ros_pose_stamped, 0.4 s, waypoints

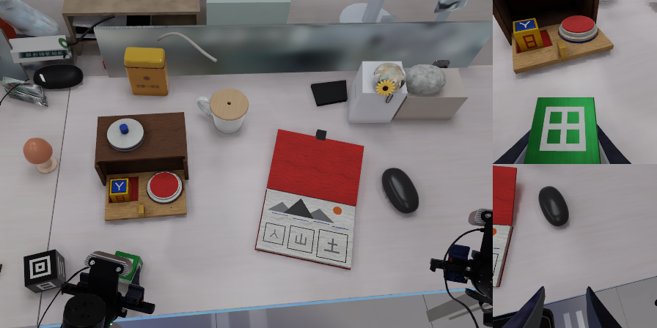R 233 -430 170, 63 -14 -77, -21 -98 0, 39. L 273 180 36, 84 -25 -49, -29 -96 0, 48. Camera 30 15 865, 49 -9 -86, -7 -100 7
right_pose: {position: {x: 0.2331, y: -0.4301, z: 0.1700}, orientation: {x: 0.934, y: -0.100, z: 0.341, w: 0.038}}
right_gripper: {position: 0.0393}
left_pose: {position: {x: 0.2731, y: 0.1800, z: 0.0356}, orientation: {x: 0.853, y: -0.127, z: 0.501, w: 0.073}}
left_gripper: {position: 0.0480}

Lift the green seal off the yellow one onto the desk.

right_pose: {position: {x: 0.2336, y: -0.4304, z: 0.1698}, orientation: {x: 0.935, y: -0.101, z: 0.337, w: 0.040}}
right_gripper: {position: 0.0402}
left_pose: {position: {x: 0.2703, y: 0.1802, z: 0.0276}, orientation: {x: 0.856, y: -0.128, z: 0.495, w: 0.072}}
left_gripper: {position: 0.0099}
